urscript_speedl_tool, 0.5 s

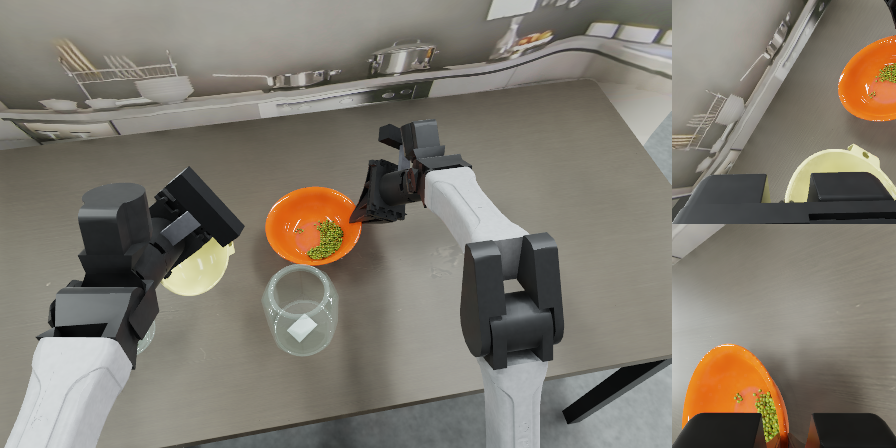R 35 749 537, -61 70 37, 79 60 16, 4. L -235 563 395, 8 48 88, 62 67 -42, 4. Camera 824, 0 82 58, 100 0 0

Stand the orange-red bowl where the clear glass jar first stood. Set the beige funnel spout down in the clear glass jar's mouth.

speedl(in_tool([-0.021, -0.098, 0.079, 0.00, 0.00, 0.01]), a=5) # right
rq_move(255) # right
speedl(in_tool([0.071, 0.019, -0.022, -0.27, -0.02, -0.41]), a=5) # left
rq_move(255) # left
